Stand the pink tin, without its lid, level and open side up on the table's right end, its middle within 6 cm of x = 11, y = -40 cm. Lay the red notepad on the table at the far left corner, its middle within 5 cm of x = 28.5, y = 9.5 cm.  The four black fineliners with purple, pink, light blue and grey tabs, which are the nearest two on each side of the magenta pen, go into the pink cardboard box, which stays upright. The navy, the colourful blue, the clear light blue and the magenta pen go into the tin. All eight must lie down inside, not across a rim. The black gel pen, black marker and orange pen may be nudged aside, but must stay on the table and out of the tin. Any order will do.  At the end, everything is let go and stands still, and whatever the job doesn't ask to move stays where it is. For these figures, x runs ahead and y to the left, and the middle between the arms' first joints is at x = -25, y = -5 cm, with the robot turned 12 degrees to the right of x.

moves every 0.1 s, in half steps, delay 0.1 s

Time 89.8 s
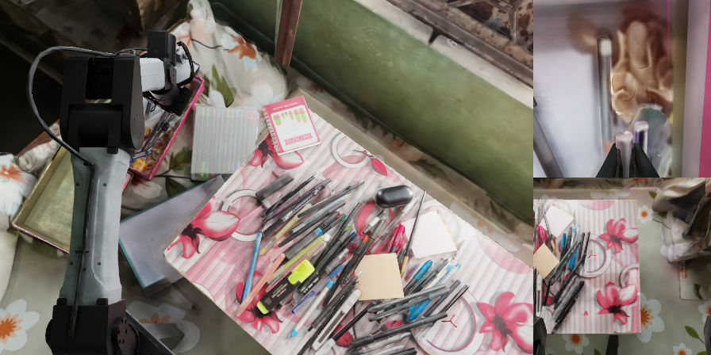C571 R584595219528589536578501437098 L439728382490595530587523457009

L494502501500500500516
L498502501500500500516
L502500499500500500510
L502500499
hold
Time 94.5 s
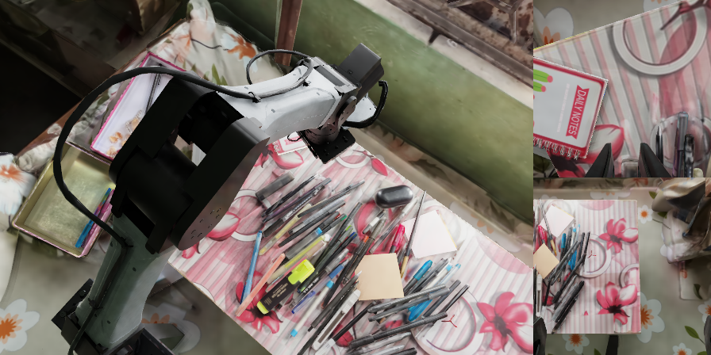C571 R584595219528589536578501437098 L524678330510598516555508417018

L574506445489510497500
L553502460491506496500
L544506465494504497500
L535512468494502497500
L537514472494502497500
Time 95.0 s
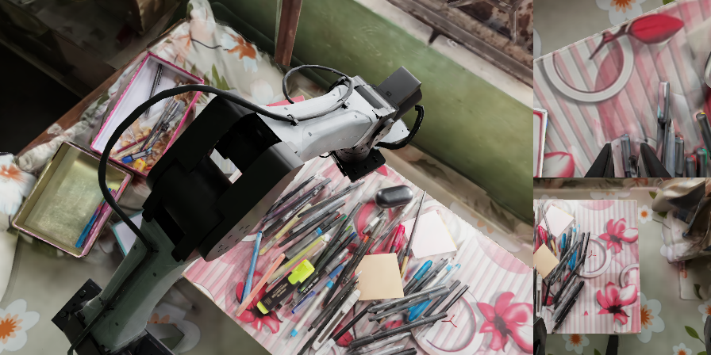C571 R584595219528589536578501437098 L535680322512599512549504413018

L536514474494502497500
L532508479495500496500
L525506483
L520506486
L519510489
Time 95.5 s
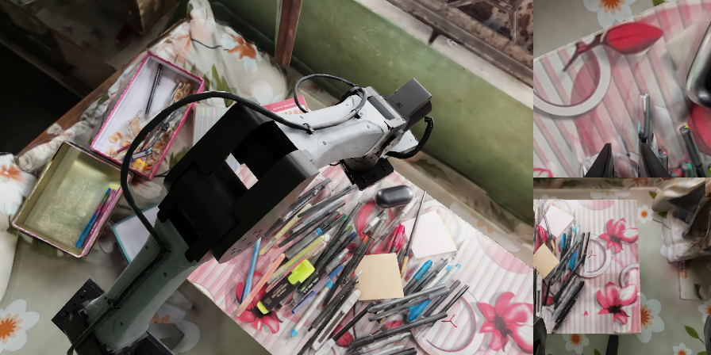C571 R584595219528589536578501437098 L539684319512599510548503412018

L521512488
L523512489
L523508489
L521504492
L519498493
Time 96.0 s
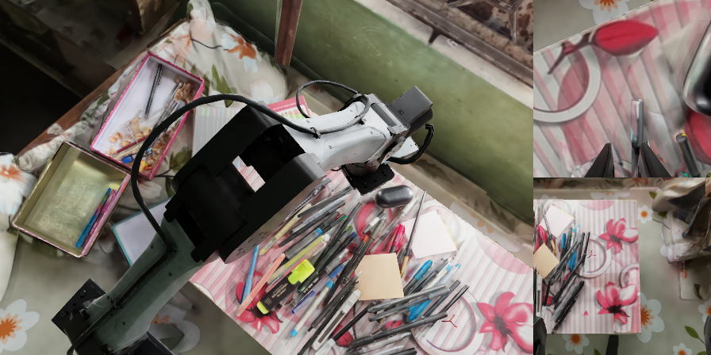C571 R584595219528589536578501437098 L540687318512599509549502413018

L519496496
L517494497
L516496495
L515496494
L513496495
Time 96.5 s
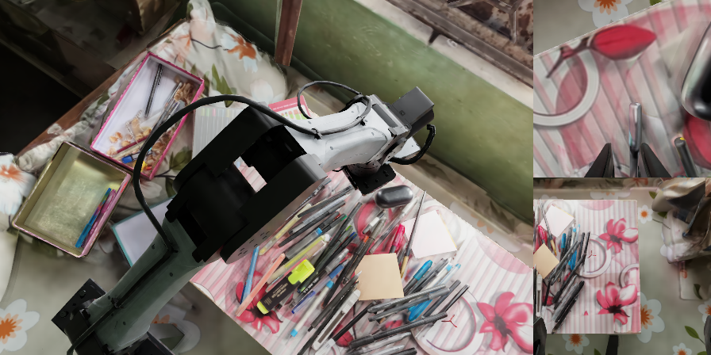C571 R584595219528589536578501437098 L541687318512599509549502413018

L510498497
L504498500
hold
hold
hold
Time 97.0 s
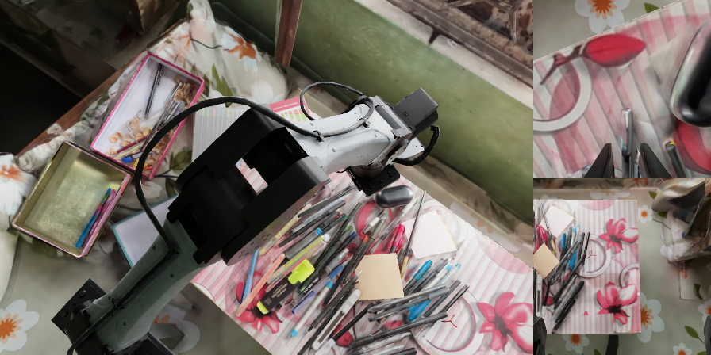C571 R584595219528589536578501437098 L543686317514599509549501413018

L499514498499502503500
L498526497498502504500
L498526497
L498526497498502504500
L502520499498502504500
L503518501
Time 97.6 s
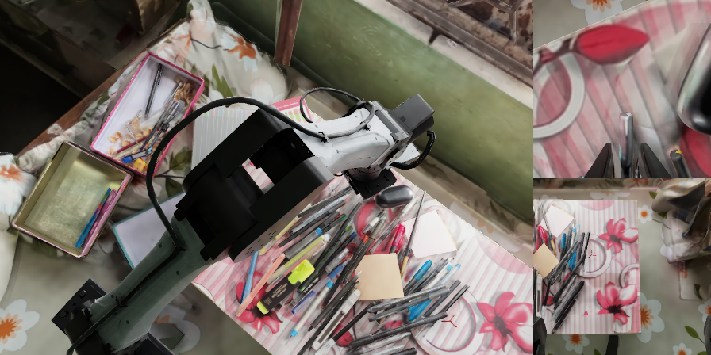C571 R584595219528589536578501437098 L542691316512599507549500413018

L502512499
L497512495
L498512497498502504500
L498516497
L498518497
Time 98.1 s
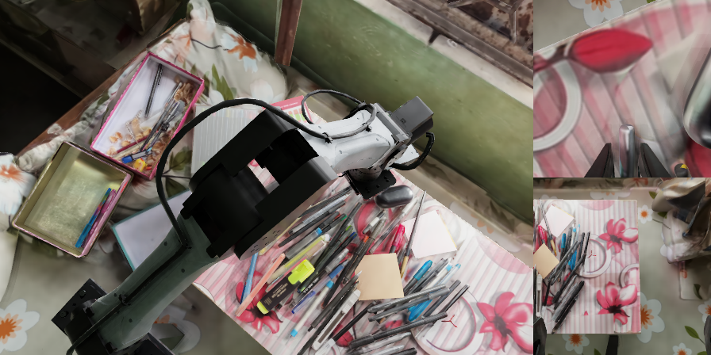C571 R584595219528589536578501437098 L543694317511599507549500413018

L494516494
L496508498
L499504498
hold
hold
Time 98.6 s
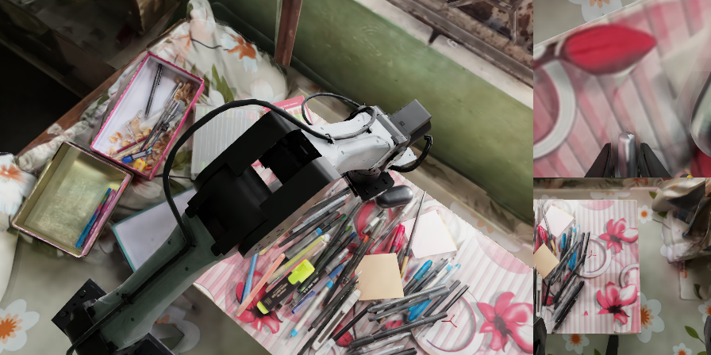C571 R584595219528589536578501437098 L542696317510599506549500413018

L499500498499502503495
L499500498499502503495
L498500497499502503495
L494502494499502503495
L494502494499502503495
L495502496499500503495
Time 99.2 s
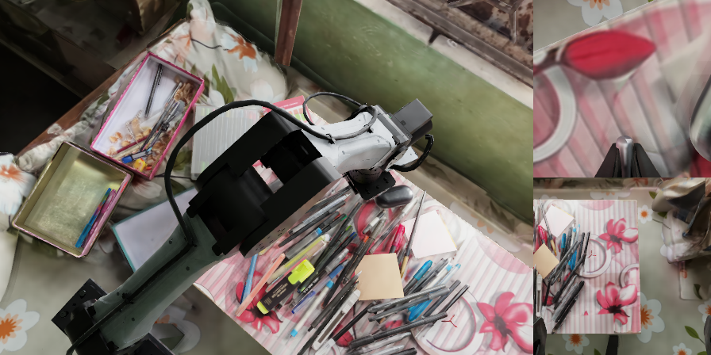C571 R584595219528589536578501437098 L543696317510599506549500413009

L495502496499500503495
L496500498499500503495
L496500498500500500508
hold
hold
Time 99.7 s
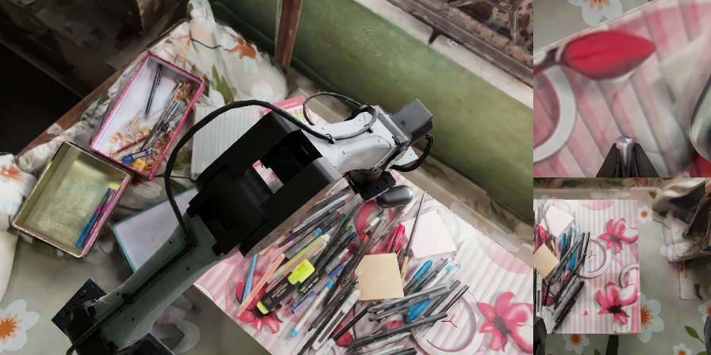C571 R584595219528589536578501437098 L543696317510599506549500413009

L496500498
L496502498
L496502498
L496502498
L496500498
L496474498502500499500
L497446499504500495500
L495416503508500490500
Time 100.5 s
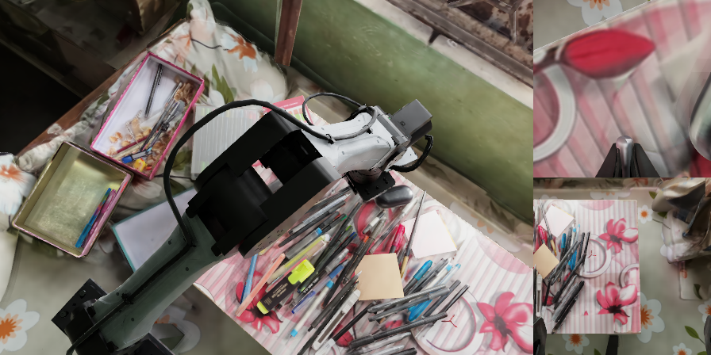C571 R584595219528589536578501437098 L542696316510599506549500413009

L497384515512498486500
L487382538516494484500
L475394556518492483500
L451430563515488489500
L434458573513486495500
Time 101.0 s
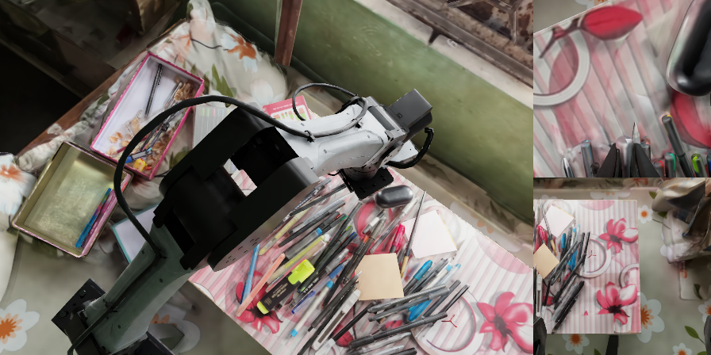C571 R584595219528589536578501437098 L537683315513599508549501413009

L430468578512484497500
L434466578514486496500
L442456578518488494500
L442452578518488494500
L440452579518488494500
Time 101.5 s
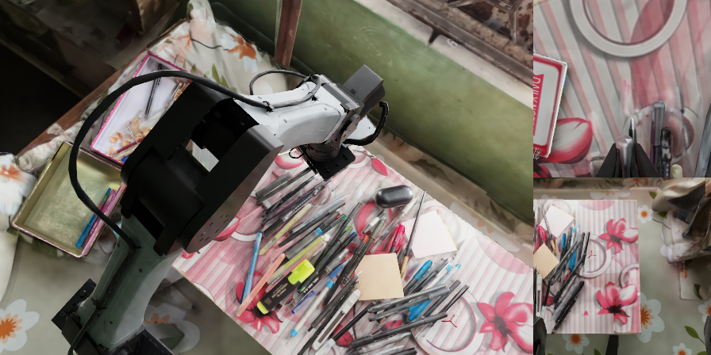C571 R584595219528589536578501437098 L521684324508599509557503418009

L438456580518488494500
L434460578519486496500
L433460576519486496500
L433460576519488496500
L433460579519488496500
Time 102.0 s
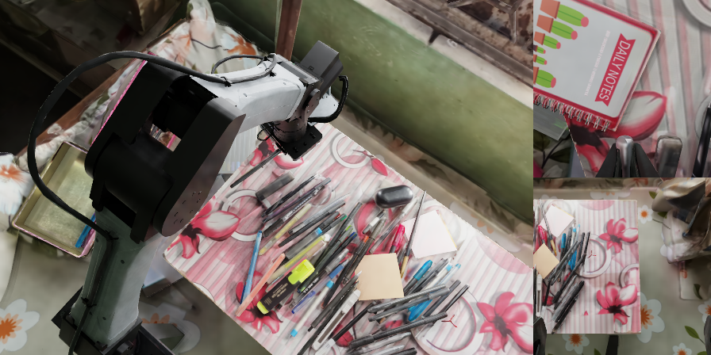C571 R584595219528589536578501437098 L507683334505599513564507424009

L432464582519488496500
L431468580518488499500
L430472578518488499500
L431478575518488499500
L428486575518488499500
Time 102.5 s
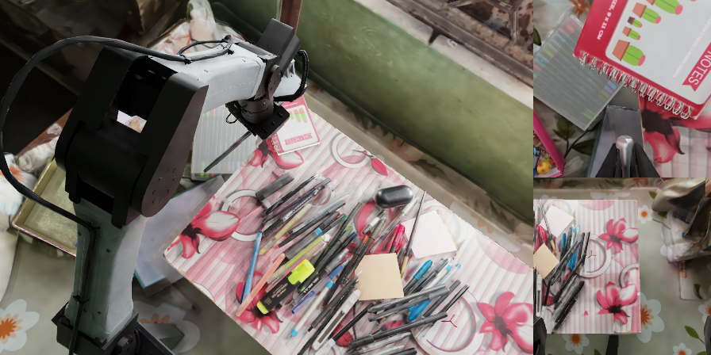C571 R584595219528589536578501437098 L492682344502599517570510430009

L427494573518488499500
L426506571516488500500
L428514570517488502500
L427526569515488503500
L427534566513488502500
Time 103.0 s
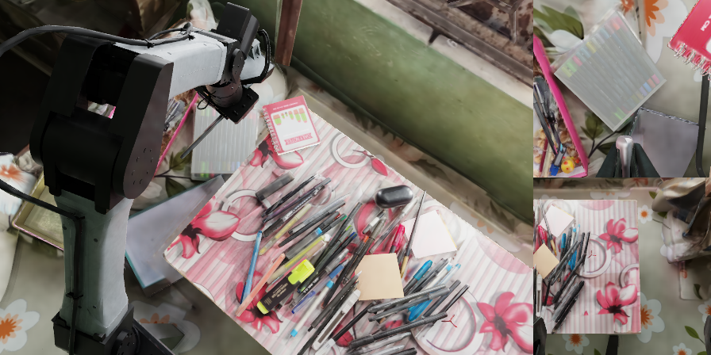C571 R584595219528589536578501437098 L479684354501597523576515436009

L426536567513488502500
L427532569514488501500
L429526576519488501500
L430520583521488500500
L431520587522488501500
